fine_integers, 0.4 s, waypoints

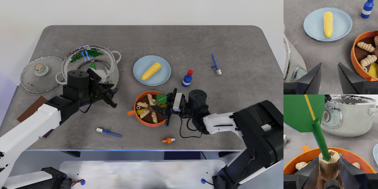R 300 -48 95, 31 92 -23, 95 -32 0, 27. L 344 111 154, 59 -56 -59, -70 -72 -1, 24. Camera -3 3 739, 47 0 -88, -2 -100 0
29999,-4804,9471,-16381,-11756,-13003,2722,34420,11112,15448,23457,-9591,12059,2420

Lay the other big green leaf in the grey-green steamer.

30020,-4803,9473,-16385,-11754,-13008,0,29564,3717,15359,18080,-12338,15251,2592
